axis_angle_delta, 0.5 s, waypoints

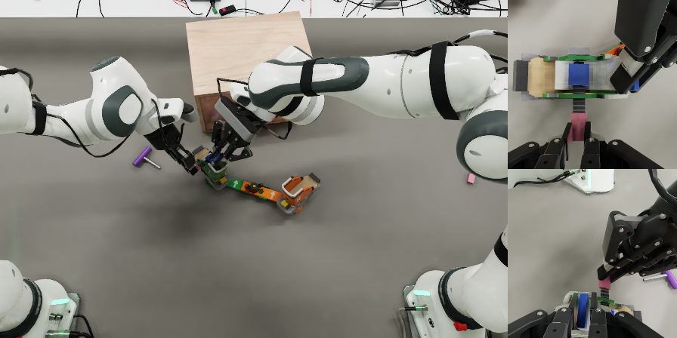R 356 69 140, -43 61 -67, 76 65 11, 17. L 342 142 107, -33 -41 -85, -60 -60 53, 17. Camera -60 -3 1028, 40 -3 -92, -3 -100 2

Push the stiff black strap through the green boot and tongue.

right position: 2.0 -2.7 0.4; rotation: -0.39 -0.81 -0.44 5.5; gripper: 1.7
left position: 0.0 0.0 0.0; rotation: 0.89 -0.31 -0.34 0.1; gripper: 0.0
